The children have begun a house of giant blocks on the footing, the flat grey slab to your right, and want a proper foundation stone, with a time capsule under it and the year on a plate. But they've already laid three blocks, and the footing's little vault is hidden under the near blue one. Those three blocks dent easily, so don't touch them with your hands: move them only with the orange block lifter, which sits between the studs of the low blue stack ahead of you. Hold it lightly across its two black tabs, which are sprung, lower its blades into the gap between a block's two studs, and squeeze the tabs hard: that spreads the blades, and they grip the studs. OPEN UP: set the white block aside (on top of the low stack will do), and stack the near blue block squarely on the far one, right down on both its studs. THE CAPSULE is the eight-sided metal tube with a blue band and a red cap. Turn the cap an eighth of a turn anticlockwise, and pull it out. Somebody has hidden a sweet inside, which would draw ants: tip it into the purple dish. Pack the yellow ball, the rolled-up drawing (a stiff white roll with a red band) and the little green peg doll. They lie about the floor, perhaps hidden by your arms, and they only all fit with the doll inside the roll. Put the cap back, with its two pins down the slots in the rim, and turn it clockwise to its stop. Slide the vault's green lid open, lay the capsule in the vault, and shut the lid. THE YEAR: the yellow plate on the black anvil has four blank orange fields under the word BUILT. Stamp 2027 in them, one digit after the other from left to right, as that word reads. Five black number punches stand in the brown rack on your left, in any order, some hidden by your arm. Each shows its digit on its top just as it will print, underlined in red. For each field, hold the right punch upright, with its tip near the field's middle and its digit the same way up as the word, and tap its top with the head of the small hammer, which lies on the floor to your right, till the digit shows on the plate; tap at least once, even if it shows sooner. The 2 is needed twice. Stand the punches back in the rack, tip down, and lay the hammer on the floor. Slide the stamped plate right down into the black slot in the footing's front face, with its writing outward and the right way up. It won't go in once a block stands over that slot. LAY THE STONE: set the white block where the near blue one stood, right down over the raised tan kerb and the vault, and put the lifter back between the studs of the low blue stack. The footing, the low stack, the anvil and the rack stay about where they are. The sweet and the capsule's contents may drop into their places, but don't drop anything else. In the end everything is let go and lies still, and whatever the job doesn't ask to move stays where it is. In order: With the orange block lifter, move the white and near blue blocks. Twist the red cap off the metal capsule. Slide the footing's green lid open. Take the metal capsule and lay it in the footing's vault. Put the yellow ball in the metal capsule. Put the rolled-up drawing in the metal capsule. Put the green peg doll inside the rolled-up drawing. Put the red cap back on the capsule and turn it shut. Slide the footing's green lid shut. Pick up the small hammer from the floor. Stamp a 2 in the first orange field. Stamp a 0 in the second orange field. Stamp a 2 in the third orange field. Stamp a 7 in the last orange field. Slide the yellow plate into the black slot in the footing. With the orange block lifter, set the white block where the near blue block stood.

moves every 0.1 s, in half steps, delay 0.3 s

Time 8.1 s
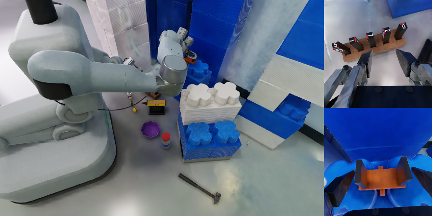C552 R549658482553567552570500428102e507595353 L463718482549582529551500414043e343630485

R500500500501500502495
R500500500501500502495
R500500500500500500495
R502500499500502500495
R502500499500502500495
R500500500500500500495
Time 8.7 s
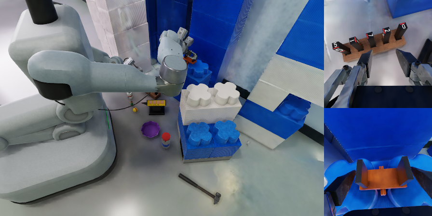C552 R549659483553567552570500428098e507595353 L463718482549582529551500414043e343630485

R500498500500500500495
R500498500500500500495
R500500500500500500495
R500500500500500500495
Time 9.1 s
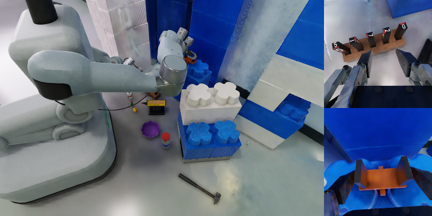C552 R549659482553567552569500428093e507595354 L463718482549582529551500414043e343630485

R500498500500500500495
R500498500500500500495
R500498500500500500495
R500500500500500500495
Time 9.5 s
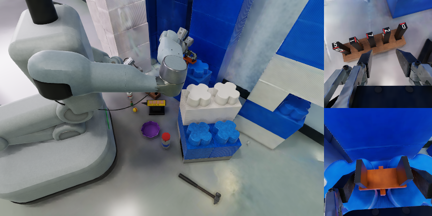C552 R549659482553567552569500428087e507595354 L463718482549582529551500414043e343630485

R500500500500500500495
R502500499500500500495
R502500499500500500495
R500500500500500500495
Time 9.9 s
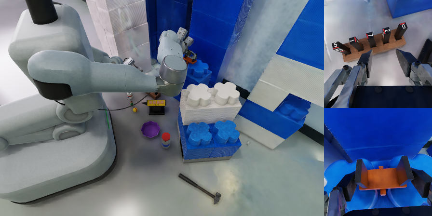C552 R549659483553567552570500428081e507595354 L463718482549582529551500414043e343630485

R500500500500500500495
R502500499500500500495
R502500499500500500495
R500500500500500500495
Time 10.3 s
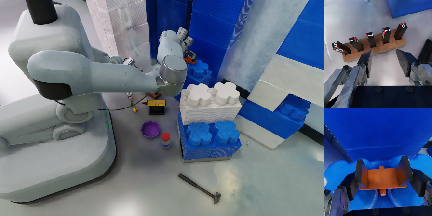C552 R549659483553567552570500428075e507595354 L463718482549582529551500414043e343630485

R500500500500500500495
R500500500500500500508
hold
hold
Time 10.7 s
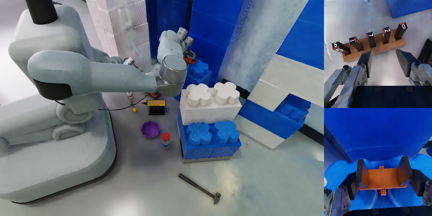C552 R549659483553567552570500428074e507595354 L463718482549582529551500414043e343630485

hold
R502452499
R502406499
R507398491497490493500
R507424478493480488500
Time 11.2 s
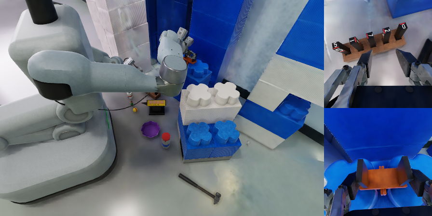C552 R549658482553568551570500428074e507594353 L463718482549582529551500414043e343630485

R510458460490474485500
R511468455489470483500
R509474451487470482500e509420441
R507474452487470482500e505408447
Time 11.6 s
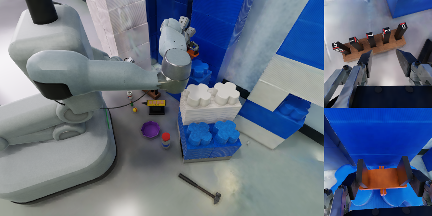C552 R550642479551567554576494435074e510585348 L463718482549582529551500414043e343630485

R513470450486468480500
R513474446485470482500
R513476444487472483500
R511474444490470485500e484420448
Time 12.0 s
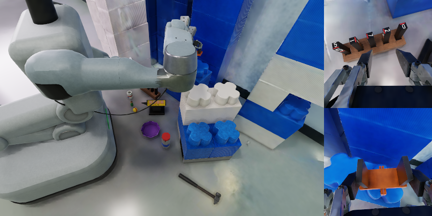C552 R551637470546566559587479455074e511571336 L463718482549582529551500414043e343630485

R512476437491470486500e479416446
R518474429487470483500
R519478426491474488500
R515480428495476491500
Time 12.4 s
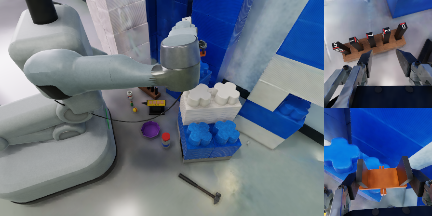C552 R552633459539566564592466478074e509560324 L463718482549582529551500414043e343630485

R514486447497484493500
R514488447499486496500
R507488440499480498500
R522486428499484498500
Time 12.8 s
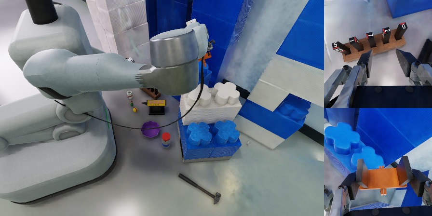C552 R555629445533567567591458498074e505551312 L463718482549582529551500414043e343630485

R520488430500486500500
R518488429501488504500
R522490428500490504500
R522492428501492508500e483524455
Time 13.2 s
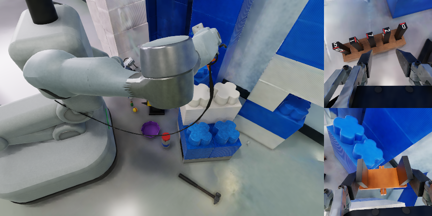C552 R557627433524567570590457510074e501549302 L463718482549582529551500414043e343630485

R520494428502494512500e485530456
R521496436504498511500
R520500439503500514500
R516504434502502521500
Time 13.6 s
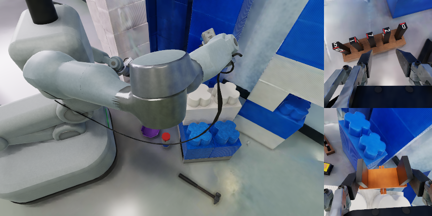C552 R559626419514568572591462518074e498551294 L463718482549582529551500414043e343630485

R519506443500506517500
R518508446501508519500e494522483
R510508447502508523500e496526484
R517508449503510520500
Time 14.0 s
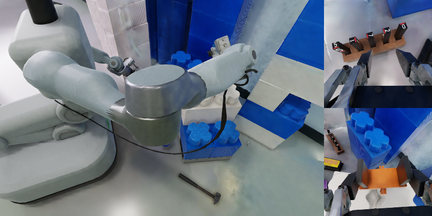C552 R561626406506568573595473518074e495555288 L463718482549582529551500414043e343630485

R513504472502506512500
R509502477502504510500
R506502476500504511500
R509504473500506511500
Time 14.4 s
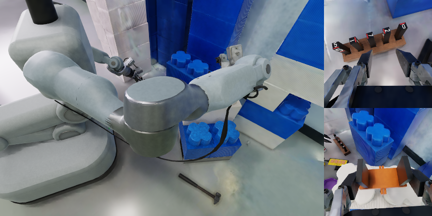C552 R563628396500568573598487513074e495558286 L463718482549582529551500414043e343630485

R507504478501504508500
R505506481501504508500
R504504483501504508500
R504502483500504506500
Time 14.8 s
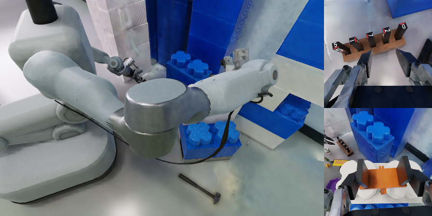C552 R564629392497568574599494510074e495559285 L463718482549582529551500414043e343630485

R504502483500502506500
R503502486500502506500
R505502492
hold
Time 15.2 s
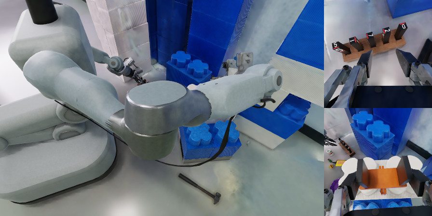C552 R564629389495567574600499508074e494560285 L463718482549582529551500414043e343630485

hold
hold
hold
hold
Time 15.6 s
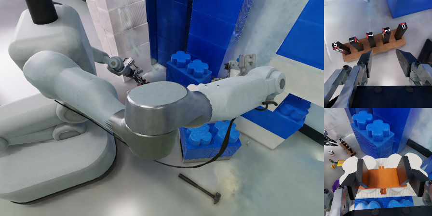C552 R565630388494567574600501507074e495560286 L463718482549582529551500414043e343630485

hold
R501520519
R501536536
R499530530
R502524521499500498500
R505524518
R499528520
R499518513
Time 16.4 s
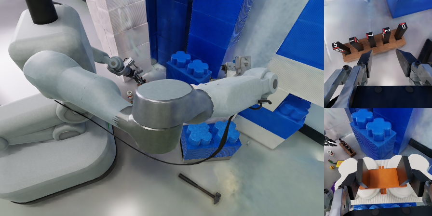C552 R565635393494567574600501507074e497561289 L463718482549582529551500414043e343630485

R502514510
R503514507
R500514506e501516497
R502512506e501516497
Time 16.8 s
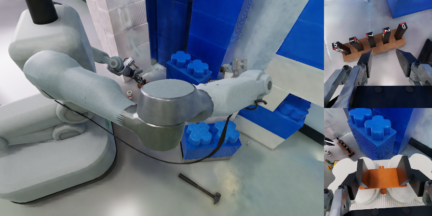C552 R565640396494568574600501507074e499563290 L463718482549582529551500414043e343630485

R501512504
R503514503
R501510504
R501504504
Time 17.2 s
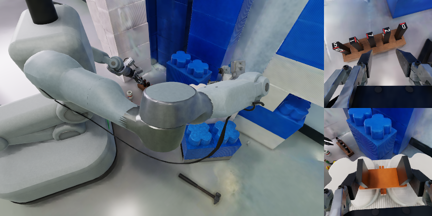C552 R565643397494567574600501507074e499565291 L463718482549582529551500414043e343630485

hold
hold
hold
hold
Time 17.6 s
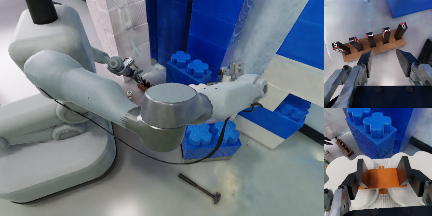C552 R565645397494567574600500507074e499566291 L463718482549582529551500414043e343630485

R500500500501500497490
R500500500
R499500498500500500460
R502500499500502500460
R501500497500502500460
R499500498499500503460
R501500497499500503460
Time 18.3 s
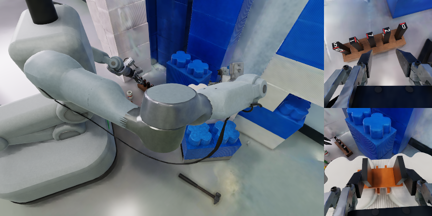C552 R565644398495567574600499507059e499566291 L463718482549582529551500414043e343630485

R501502497500500500460
hold
hold
hold
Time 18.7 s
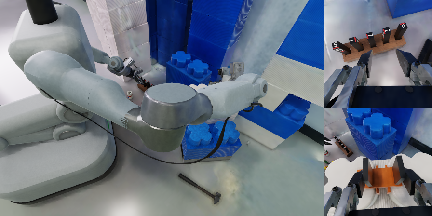C552 R565644398495567574600500507058e499566291 L463718482549582529551500414043e343630485

hold
R499480498
R499460498
R503432501
R504416505
R504408505
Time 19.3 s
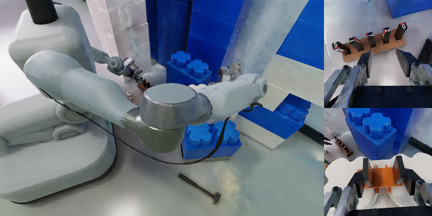C552 R565643397495568574600500507058e499565291 L463718482549582529551500414043e343630485

R502410506e491486488
R501442504e495498491
R500472506
R497494503
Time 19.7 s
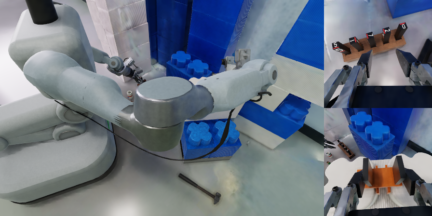C552 R565630397495568573600500507058e498561289 L463718482549582529551500414043e343630485

R499494503
R501492502
R501492502
R501492502
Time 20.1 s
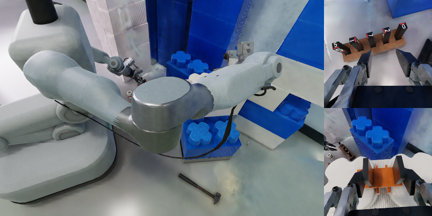C552 R565625397495567574600500507058e497561288 L463718482549582529551500414043e343630485

R501492502
R501494502
R499496503
R499496503
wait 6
R494466530509508501490
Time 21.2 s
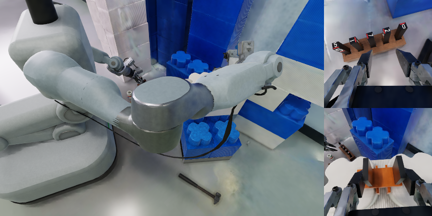C552 R565624397495567574600500507058e497561288 L463718482549582529551500414043e343630485

R490434557519516499490
R481414574525518497490
R478418572523518498490
R475424574521518498490
R476426578521518498490e498518494
R475434580516518498490e506518504
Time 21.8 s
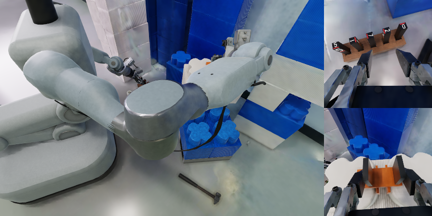C552 R564611408505557582600499494058e495561285 L463718482549582529551500414043e343630485

R475440585515520499490
R473456581508518499490
R473470575504514499490
R480476565504514499490
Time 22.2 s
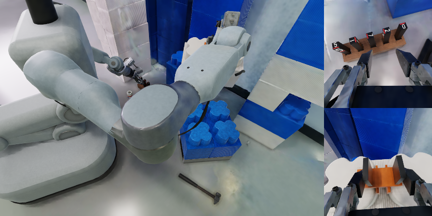C552 R562597424520546587598500478058e495563285 L463718482549582529551500414043e343630485

R480480565502516499490
R480484570498516501490
R480486570498514501490
R483488568496516501490
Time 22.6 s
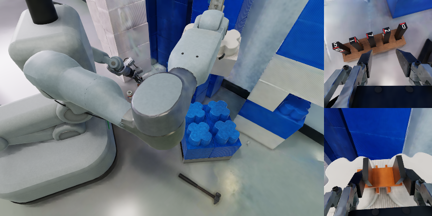C552 R558590438531543585594501465058e499562291 L463718482549582529551500414043e343630485

R485494568494520502490e523464577
R486496563494514500490e517460573
R489504560492514501490
R499514558490520506490
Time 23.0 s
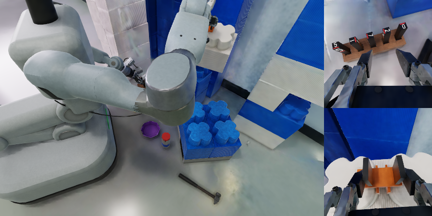C552 R555589452541546579588502453058e504559304 L463718482549582529551500414043e343630485

R494512556491516505490
R491514555490514506490
R500522549486516509490e498466591
R496522551488514507490e493466588
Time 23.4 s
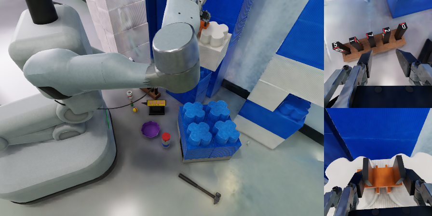C552 R551592465547553571582502443058e508553321 L463718482549582529551500414043e343630485

R508508527492510501490
R512508519494508502490
R510512520493510505490
R502514523493508503490e490482547
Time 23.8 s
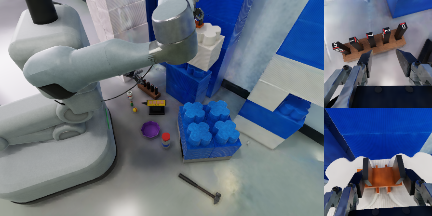C552 R548596475549562561577502436058e507548338 L463718482549582529551500414043e343630485

R503512518494506502490e488480537
R511504511496506500490
R512504510496506501490
R508506510
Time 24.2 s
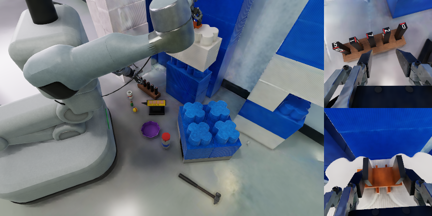C552 R547599479549566556574502433058e506546346 L463718482549582529551500414043e343630485

R508506510498504501490
R505508509496506501490e490488525
R505506507e491486521
R509498501
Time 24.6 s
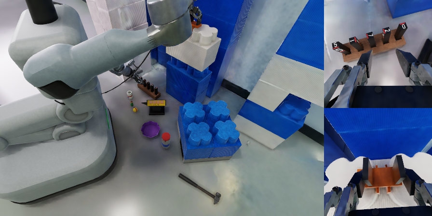C552 R547600482550568553572502431058e505545351 L463718482549582529551500414043e343630485

R514498497
R510500498
R510498498
R507500497
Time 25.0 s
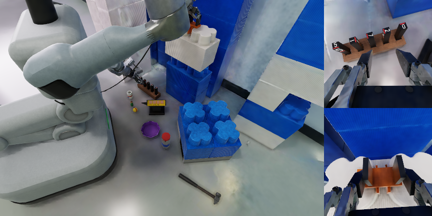C552 R547601483550570551571501429058e504543354 L463718482549582529551500414043e343630485

R507500497
R506500498
R507500497
R507500497
R507500497
R507500497
R506498498
R504500500
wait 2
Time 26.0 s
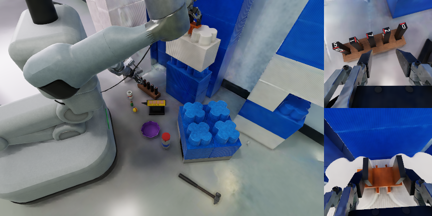C552 R547601483551570551570501429058e504543354 L463718482549582529551500414043e343630485

hold
hold
hold
hold
